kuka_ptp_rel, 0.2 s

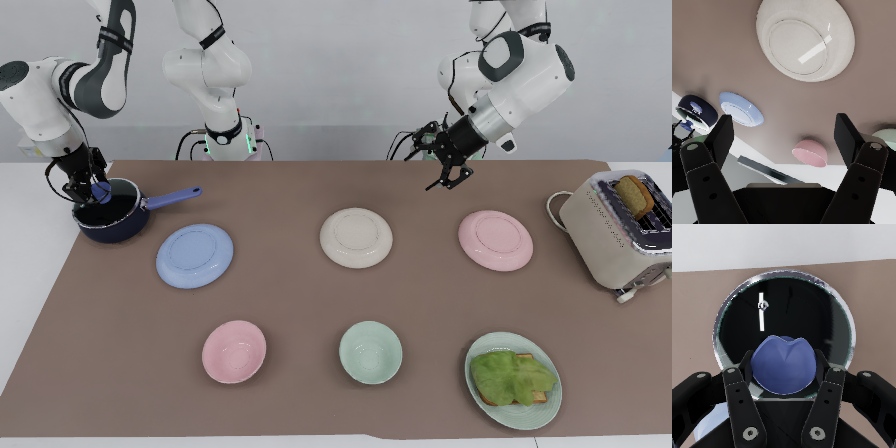R joints -2 -14 -28 -138 -8 125 70, 400 -634 118, 0 0 -100, -100 6 0, 63. L joints -1 -20 -16 -133 -49 117 -126, 446 155 240, 4 -62 -78, 71 57 -41, 78. Camera 1054 -38 886, -59 1 -81, 1 100 1

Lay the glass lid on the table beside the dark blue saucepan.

R: PTP_REL {A1 -0.03, A2 -0.33, A3 -0.01, A4 -0.01, A5 0.03, A6 -0.06, A7 -0.06}
R: GRIP(22.5)
L: PTP_REL {A1 0.00, A2 0.02, A3 0.00, A4 0.05, A5 0.00, A6 0.00, A7 0.00}
L: GRIP(78.2)
